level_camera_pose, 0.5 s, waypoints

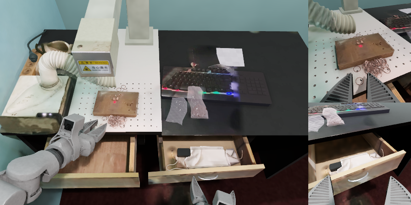R 208 749 180, 25 65 72, 94 1 -34, 119. L -183 696 382, 27 62 74, 94 0 -34, 30. Base. Camera 721, 2 82 57, 100 -2 0
R552687295525565572594501466119 L454674345527562574594500466030 B500500500

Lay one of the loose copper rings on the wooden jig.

L454676346527562574594500466031
